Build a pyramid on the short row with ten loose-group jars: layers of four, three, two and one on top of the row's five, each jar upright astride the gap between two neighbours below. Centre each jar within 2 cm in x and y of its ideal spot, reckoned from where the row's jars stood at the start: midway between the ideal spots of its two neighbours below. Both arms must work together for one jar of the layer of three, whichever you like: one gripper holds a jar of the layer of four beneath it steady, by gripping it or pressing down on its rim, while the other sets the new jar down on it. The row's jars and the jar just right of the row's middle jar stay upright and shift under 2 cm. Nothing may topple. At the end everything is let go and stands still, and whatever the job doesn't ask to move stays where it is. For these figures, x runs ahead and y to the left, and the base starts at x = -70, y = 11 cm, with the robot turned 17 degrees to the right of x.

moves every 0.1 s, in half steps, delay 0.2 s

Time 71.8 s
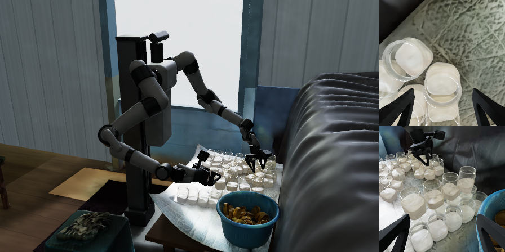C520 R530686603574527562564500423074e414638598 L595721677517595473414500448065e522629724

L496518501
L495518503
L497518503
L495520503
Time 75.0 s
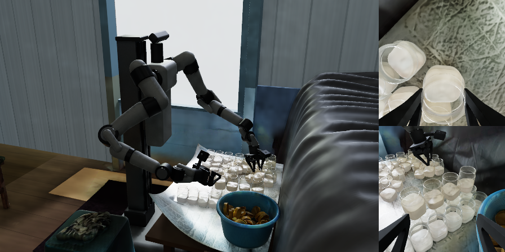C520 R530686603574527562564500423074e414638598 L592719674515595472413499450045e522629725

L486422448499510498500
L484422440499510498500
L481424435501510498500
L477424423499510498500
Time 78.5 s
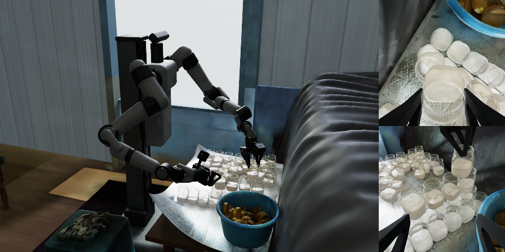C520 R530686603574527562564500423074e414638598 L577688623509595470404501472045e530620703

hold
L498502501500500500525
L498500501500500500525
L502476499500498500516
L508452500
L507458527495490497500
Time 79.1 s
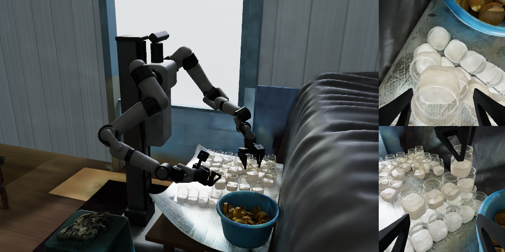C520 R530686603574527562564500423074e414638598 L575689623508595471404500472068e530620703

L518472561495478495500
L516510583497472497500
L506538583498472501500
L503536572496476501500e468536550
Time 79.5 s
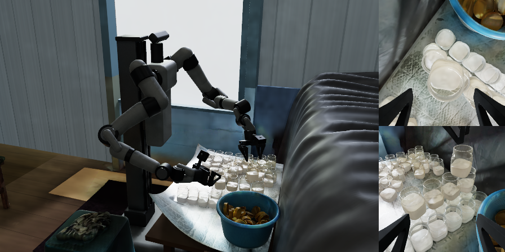C520 R529686603574527562564500423074e414638598 L577681628514593467407501464068e528623709

L507530566496476499500e469528546
L519526570495474495500
L519524563495474495500
L508536562495476497500
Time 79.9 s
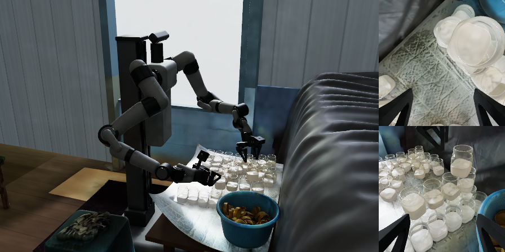C520 R529686603574527562564500423074e414638598 L578689643519593468415500448068e521631719

L510534561495476495500
L513530563497476495500
L513532563497476497500
L514534560495476495500
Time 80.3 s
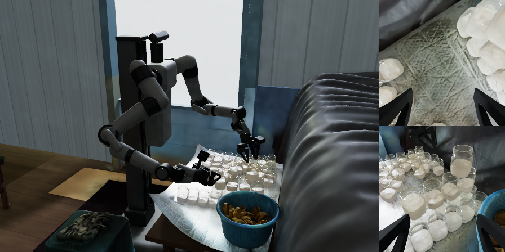C520 R530686603574527562564500423074e414638598 L581695656528591470425500433068e512638725

L516532560497476495500
L512534561497476495500
L514534558494474493500
L514534560497474495500
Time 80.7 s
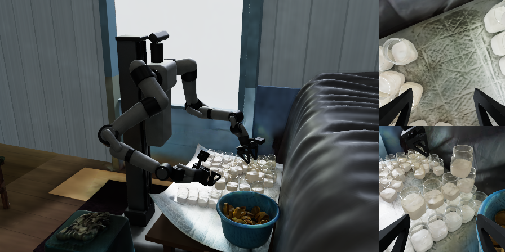C520 R530686603574527562564500423074e414638598 L583703668535590472438500422068e504643728

L511536555497476497500e461526486
L513532548498478494500e463524479
L510530537497482495500
L508524529497486497500
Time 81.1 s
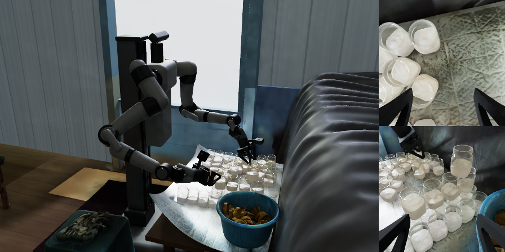C520 R530686603574527562564500423074e414638598 L586709681543587478453501412068e497648728

L508514523499490498500
L511510520499492496500
L512510515499492496500e488512478
L509514518501490498500e487512474
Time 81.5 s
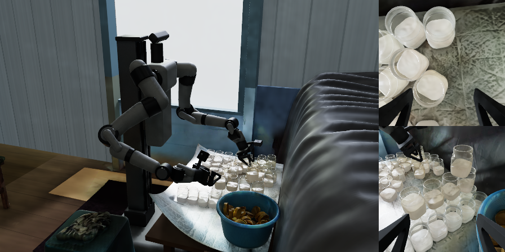C520 R530686603574527562564500423074e414638598 L587715685546586479460499409068e493650726

L503512510498492499500
L505510509498494499500
L507510512499494498500
L510508514499494498500
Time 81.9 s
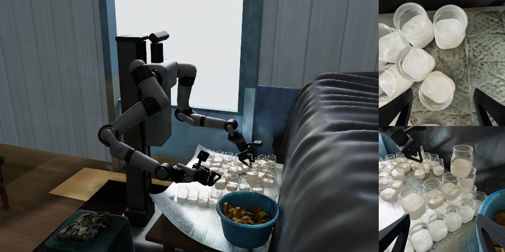C520 R530686603574527562564500423074e414638598 L588717687548586482464500407068e491652723

L507504511
L506500509e494506485
L505498505e494506485
hold
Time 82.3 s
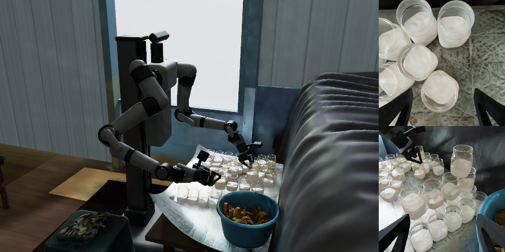C520 R530686603574527562564500423074e414638598 L588719689549585483466500406068e491652722

L504494499
L506492500
L507494502
L504496501
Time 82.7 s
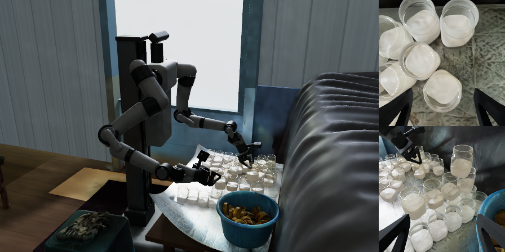C520 R530686603574527562564500423074e414638598 L588720690549586483467500406068e490653720

hold
L502506499
L502516499
L502522499
L502522501
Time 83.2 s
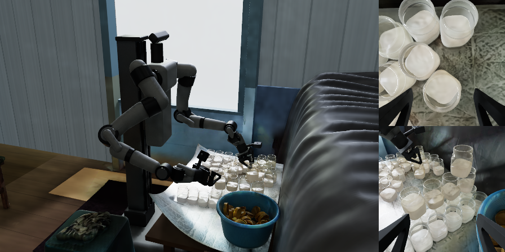C520 R530686603574527562564500423074e414638598 L588720689549586483467500406068e490653720

L504516499
L506510498
L506510498
L506512500
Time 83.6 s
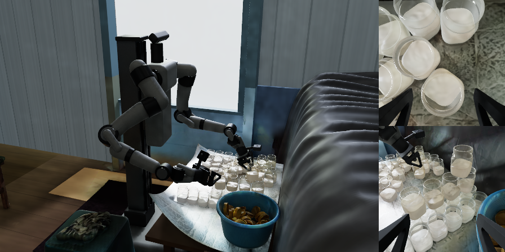C520 R530686603574527562564500423074e414638598 L587724690549586483468500405068e490653719

L504514499e501502487
L504512499e501502487
L503506497
L501506502
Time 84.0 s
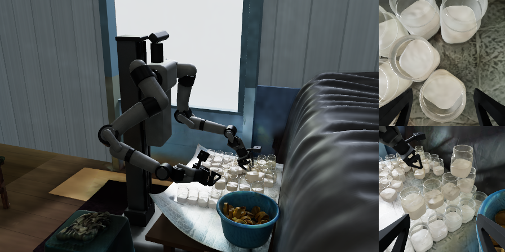C520 R530686603574527562564500423074e414638598 L588726689549586483467500406068e491653718

L501504504
L501504504
hold
hold
hold
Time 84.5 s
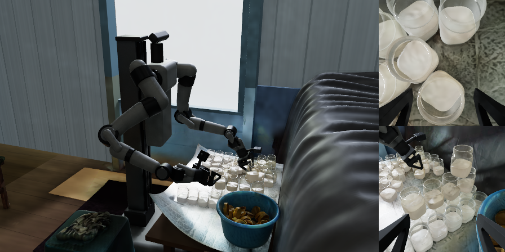C520 R530686603574527562564500423074e414638598 L588727689549585483467500406068e491653717

hold
hold
L500500500500498500495
L500500500500498500495
L500500500502500499490
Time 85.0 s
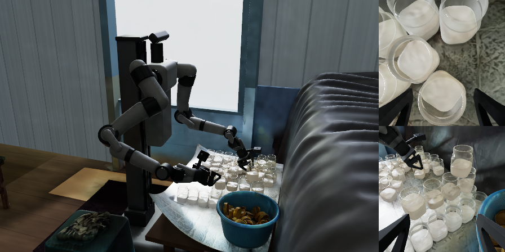C520 R530686603574527562564500423074e414638598 L588727689549585483467500406068e491653717

L500500500502500499490
L500500500500500500490
L500500500500500500490
L499500498500500500490
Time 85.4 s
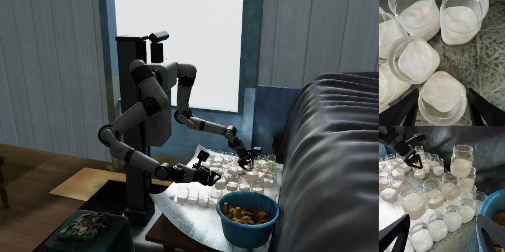C520 R530686603574527562564500423074e414638598 L588727689549585483467500405053e491653717

L500500500500500500490
L500500500500500500490
L498500501500500500495
L500500500500500500495
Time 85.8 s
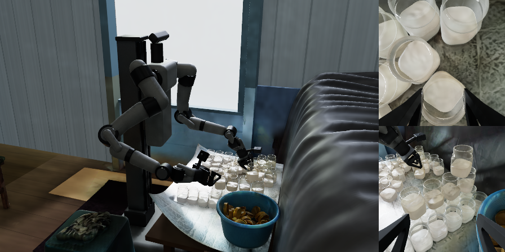C520 R530686603574527562564500423074e414638598 L588727689549585483467500405045e491653717

L499480496500502500495
L496462493500506500505
L487442474499514498500
L474438457500520500500
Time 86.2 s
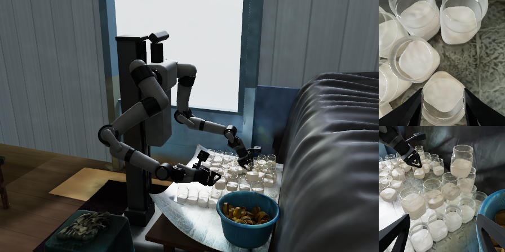C520 R530686603574527562564500423074e414638598 L588725689549585483467500406045e490653718

L462434442499526502500
L456432437499528502500
L457428433498530501500
L457430431498530501500
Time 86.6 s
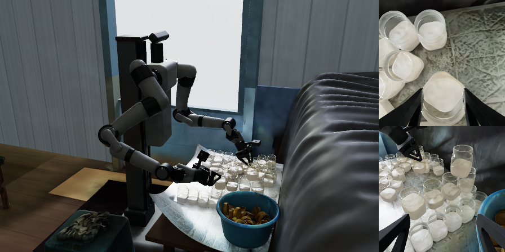C520 R530686603574527562564500423074e414638598 L584712680547585477454501411045e489652723

L456434429501530502500
L464430427500528500500
L469428421498528499500
L465432422498530499500
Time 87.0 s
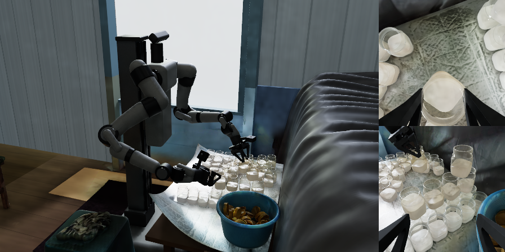C520 R530686603574527562564500423074e414638598 L574699666540586468436500423045e490650727

L468444428499526498500
L475454436499522498500
L479462444500518500500
L482466439500520500500e544480486
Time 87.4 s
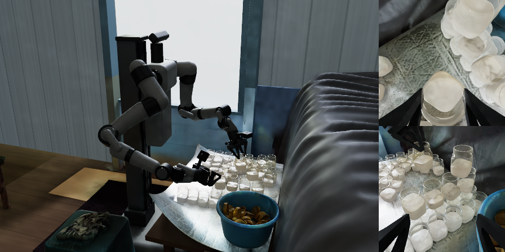C520 R530686603574527562564500423074e414638598 L566689651533586460423500436045e497648726

L482472432500520500500e547478481
L485478438499518498500
L496482462498510499500
L497492466498508499500
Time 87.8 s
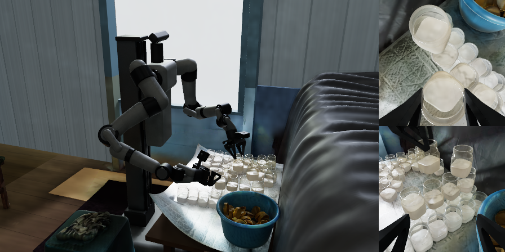C520 R530686603574527562564500423074e414638598 L561684639527586457415500448045e504645723

L494504462498510501500
L493502456498512501500
L501496471498508499500
L509500485
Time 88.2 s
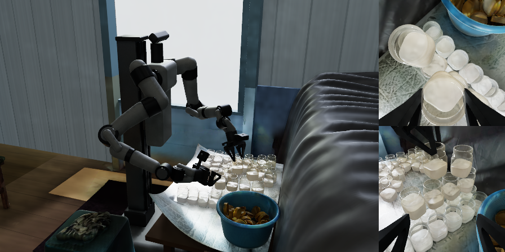C520 R530686603574527562564500423074e414638598 L560684632524586455412500453045e507643720

L508508492e515488502
L505508495e515488502
L505504497
L508508500
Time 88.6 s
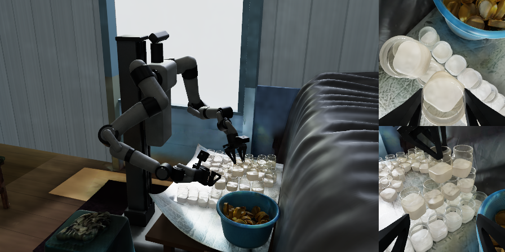C520 R530686603574527562564500423074e414638598 L560686628523585453411499455045e509642719

L504512499
L501506498
L501504498
L503506497
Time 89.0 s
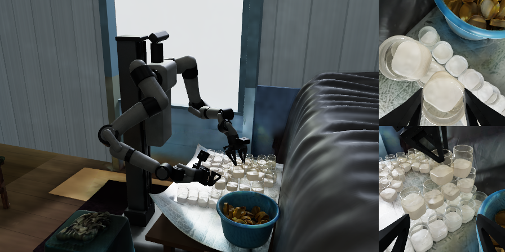C520 R530686603574527562564500423074e414638598 L561688628523585453411499455045e510641719

L502504499
L500502500
hold
hold
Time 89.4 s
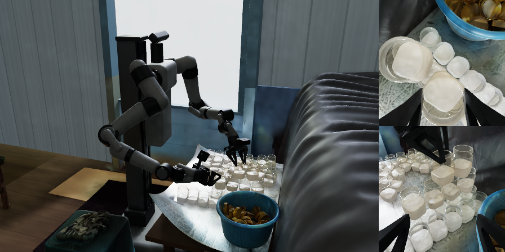C520 R530686603574527562564500423074e414638598 L562688628524585453411500455045e510641719

hold
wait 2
L498502501501500502524
L498500501500500500524
L500478500500500500516
